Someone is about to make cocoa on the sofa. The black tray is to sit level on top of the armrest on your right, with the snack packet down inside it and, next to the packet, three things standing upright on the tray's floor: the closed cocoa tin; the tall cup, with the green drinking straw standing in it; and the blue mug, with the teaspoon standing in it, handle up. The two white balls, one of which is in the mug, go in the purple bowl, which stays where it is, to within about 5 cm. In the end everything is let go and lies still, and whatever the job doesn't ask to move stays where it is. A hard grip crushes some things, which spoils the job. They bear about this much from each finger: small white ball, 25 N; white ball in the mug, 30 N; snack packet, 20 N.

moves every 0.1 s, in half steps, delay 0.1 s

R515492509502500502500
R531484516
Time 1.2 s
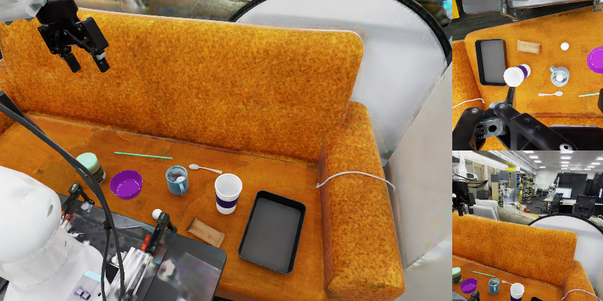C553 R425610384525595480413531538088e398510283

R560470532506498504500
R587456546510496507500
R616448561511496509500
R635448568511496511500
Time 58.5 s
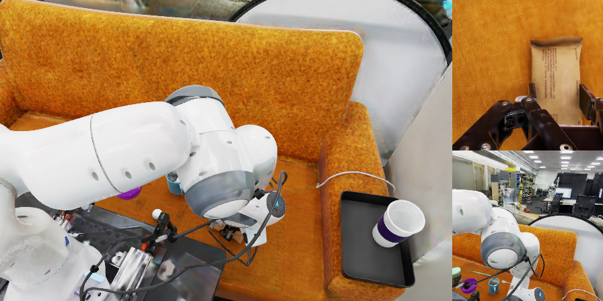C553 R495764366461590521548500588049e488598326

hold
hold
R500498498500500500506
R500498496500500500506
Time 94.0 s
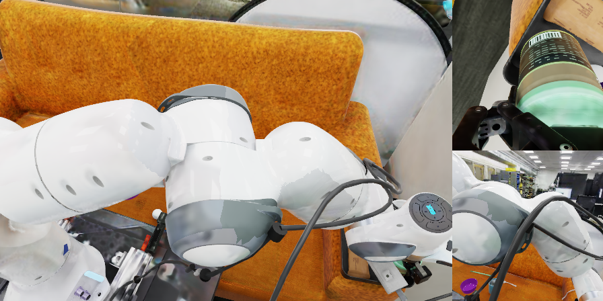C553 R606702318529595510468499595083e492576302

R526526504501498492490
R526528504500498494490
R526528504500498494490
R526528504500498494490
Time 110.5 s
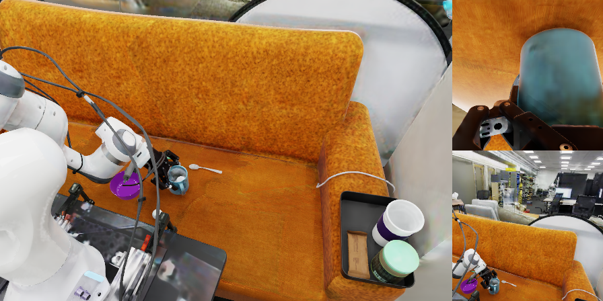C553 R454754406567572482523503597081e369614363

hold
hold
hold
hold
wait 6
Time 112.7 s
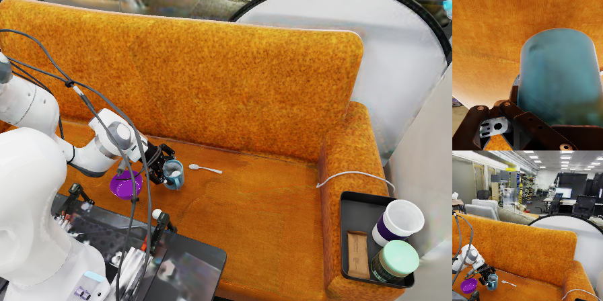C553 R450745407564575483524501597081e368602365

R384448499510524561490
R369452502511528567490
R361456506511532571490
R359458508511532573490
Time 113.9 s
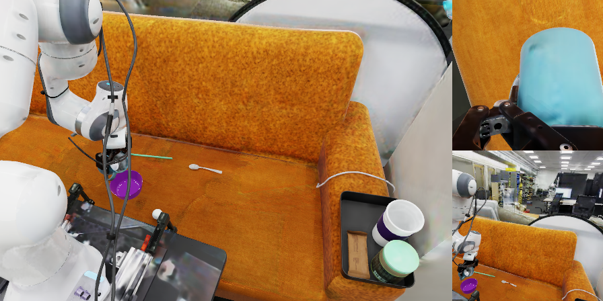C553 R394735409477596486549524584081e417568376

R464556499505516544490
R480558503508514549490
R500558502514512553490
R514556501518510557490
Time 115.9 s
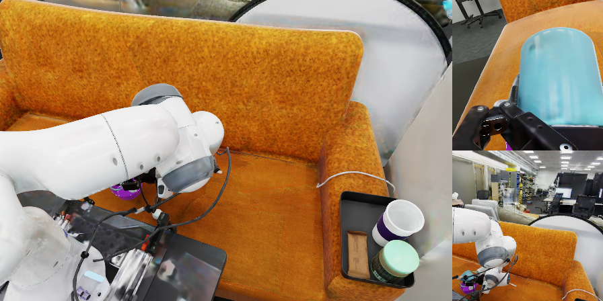C553 R396745407405530511521530593081e470618348

R489518487495502508490
R493514491
R496508498
hold
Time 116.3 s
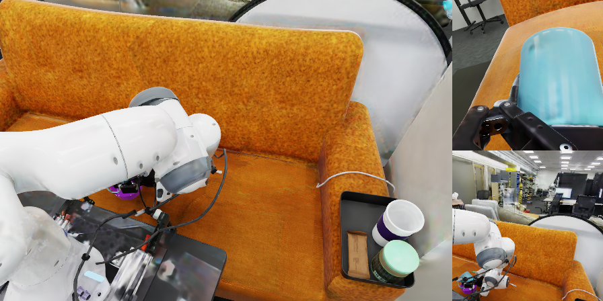C553 R395747405404527512520533592081e468621348

hold
R502496502
R500496500
R500496498
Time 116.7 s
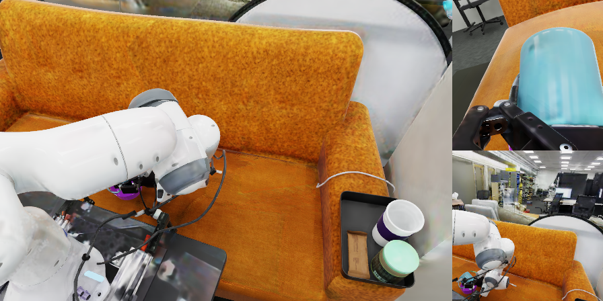C553 R395748405404526512521533592081e467621348

R498496498
R498496498
R498496498
R498496498
R498496498
R500496498
R500496498
R500496498
R500496498
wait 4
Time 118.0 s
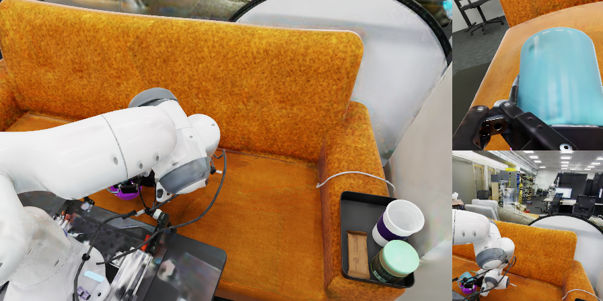C553 R395747405404526512520533592081e467621348

hold
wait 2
R500498500498500494490
R498494502497500490490
R496484504493500481490
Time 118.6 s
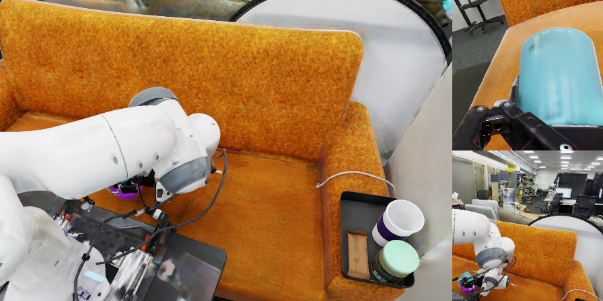C553 R395747405404527511520533592081e468620349

R492474505490500475490e492412548
R487460507485500465490e483380565
R484452505479496454490
R484442497476492444490
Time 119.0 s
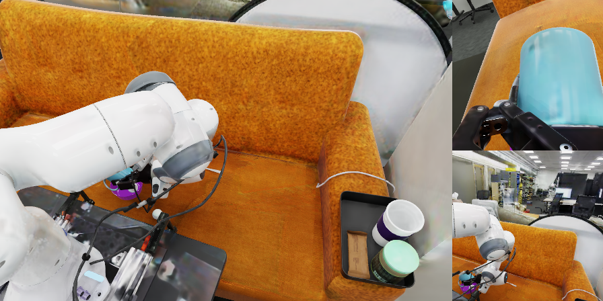C553 R394745408410541513528534589081e467608354

R486434493472492438490
R505426488473492436490
R521422484475494436490
R570426475478494442490
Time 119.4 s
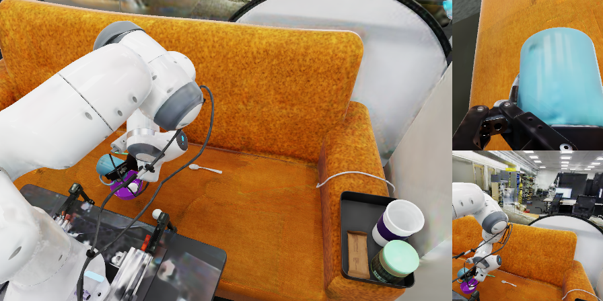C553 R393737408426567504537536586081e458587364

R615432466484494447490
R657440459487494453490
R677442459491496457490
R684444457493494461490
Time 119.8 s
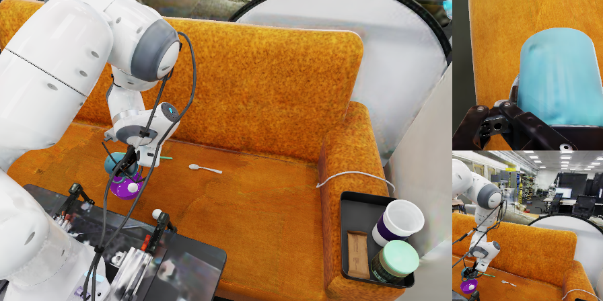C553 R408731404443582497543533584081e450570367

R677446459493492461490
R671446460491490463490
R663446464491490463490
R661446468491490465490
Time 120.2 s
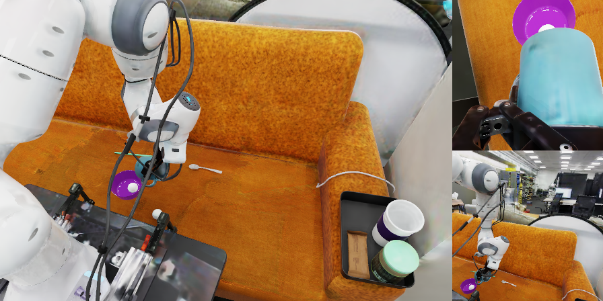C553 R440724396462592493548526584081e447557363

R659446470491488465490
R661446470491488465490
R663448470491488465490
R662448472491490465490
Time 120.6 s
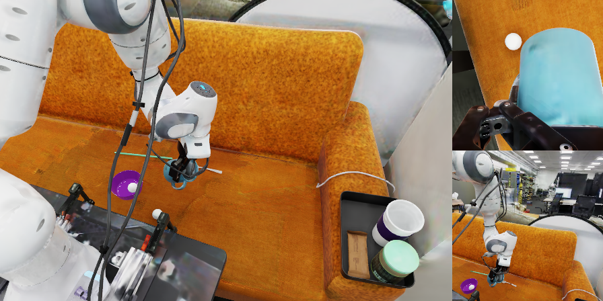C553 R463718390478597488549521584081e443551362

R664450474491490465490
R666452474491488465490
R670454478491488465490
R676456485491488463490
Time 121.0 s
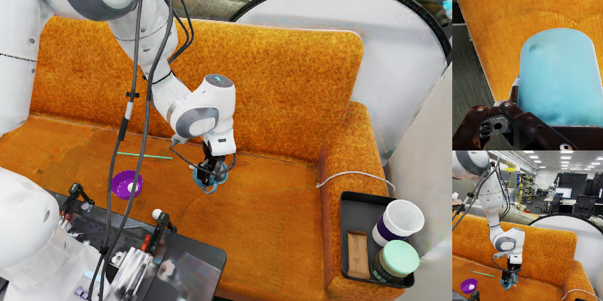C553 R488710382495598483550518585081e441548362

R681458489493488463490
R685462492491486461490
R689468492491486461490
R691474490489484459490
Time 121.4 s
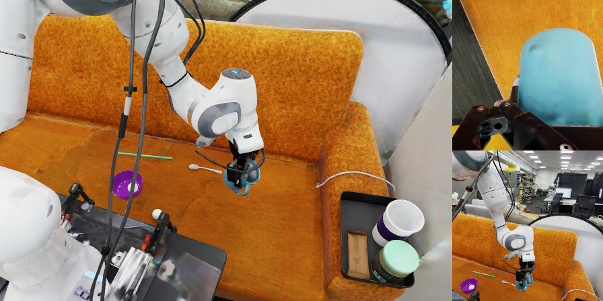C553 R513702376511597479551512585081e441548362

R693476492489484459490
R695476492487484459490
R699474495487484459490
R701472495485484459490
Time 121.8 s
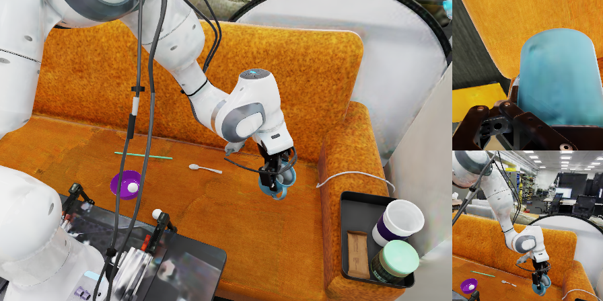C553 R539696370529593475550507586081e443554364

R703472497485482459490
R703472497485482459490
R705474497485482461490
R699482499485482463490
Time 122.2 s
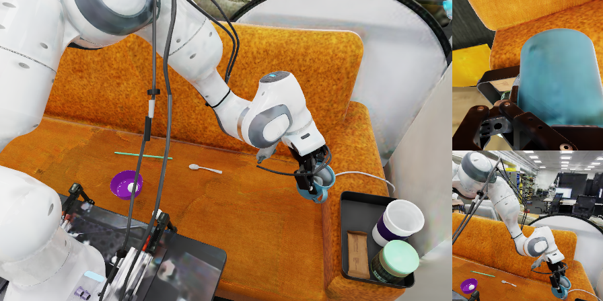C553 R565689364546584471549503587081e448564366

R691490500485482465490
R660518508488484471490
R631544516490484477490
R599572523491484485490
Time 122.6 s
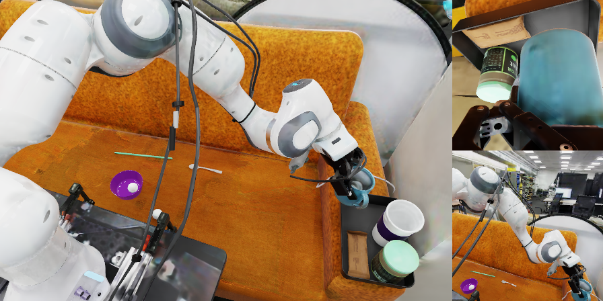C553 R588685357558575468548500588081e455576365

R576590528493484489490
R560586532495484492490
R550576534496486494490
R540552535498486494490e530560474
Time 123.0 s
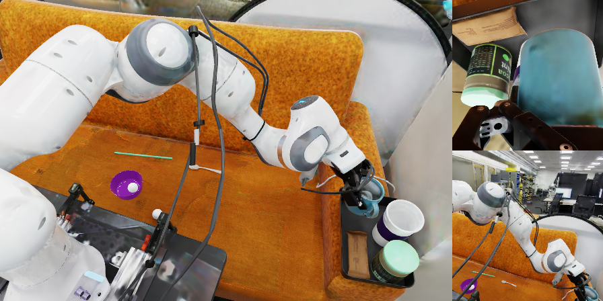C553 R595695355561572467547501588081e461588363

R533532537498486496490e524540480
R527518536498488496490
R523514538498488498490
R519514536498488498490
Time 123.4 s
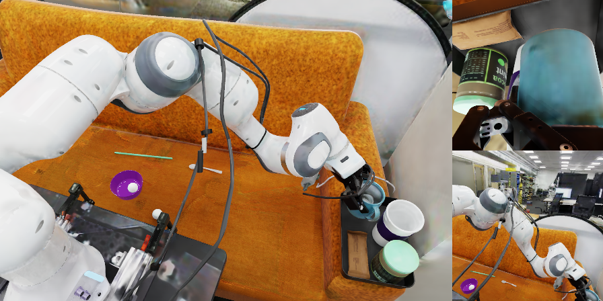C553 R598698356562571467547500588081e463593361

R516516533498488500490
R514516529498490500490
R512512525500492498490
R509506521
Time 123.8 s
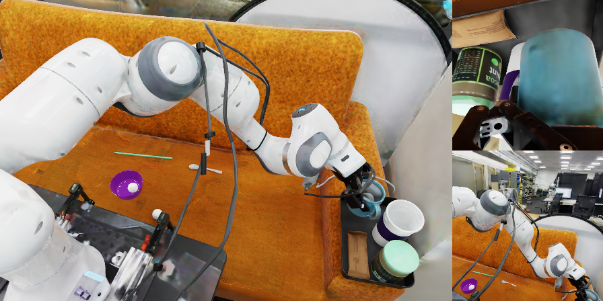C553 R599700358563570468544502590081e463595361

R505500514
R501498508
R500496502
R498496500
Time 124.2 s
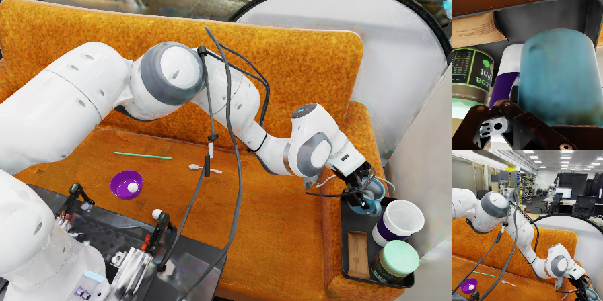C553 R600700360564570469542501591081e464596360

R498496498
R496498498
R496498498
R496498498
R496498498
R496498498
R496498498
R496498498
R496498498
R496498498
R496498498
R496498500
R498496500
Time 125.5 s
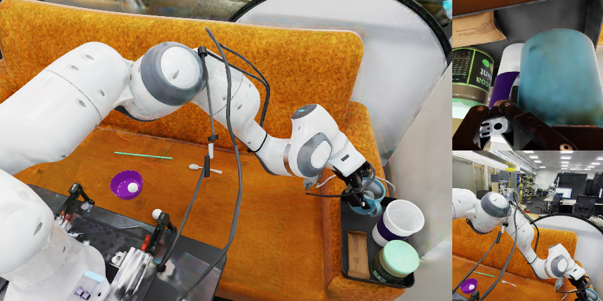C553 R600700360564570470542501591081e464596360

R498496502
R498498502
hold
hold
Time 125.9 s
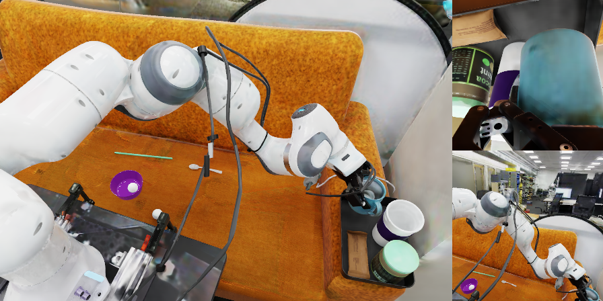C553 R600700360565570470542500591081e464596360

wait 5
R500506498
R500512498
R500514498
R502518498
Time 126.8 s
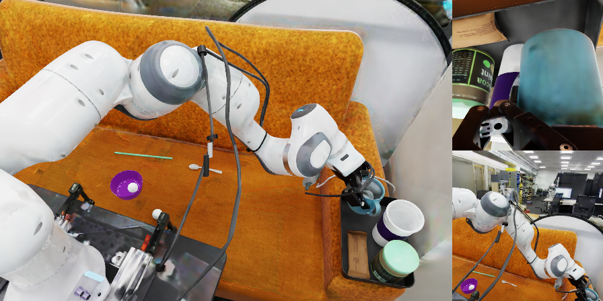C553 R600700360564570470542500591081e464596360

R504522498
R506524496
R508526497
R510530497e515522485
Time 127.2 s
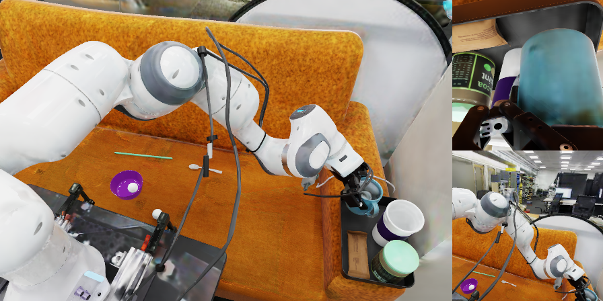C553 R599702360564571470542501591081e464596360

R512528499e517522483
R514530499
R518528501
R520528503
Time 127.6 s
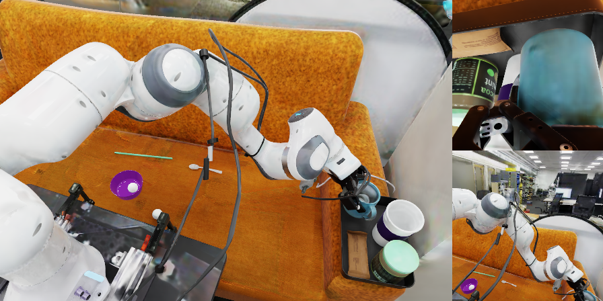C553 R598704359563571469543502590081e464597360

R520530505
R518534503
R518534503
R518534503
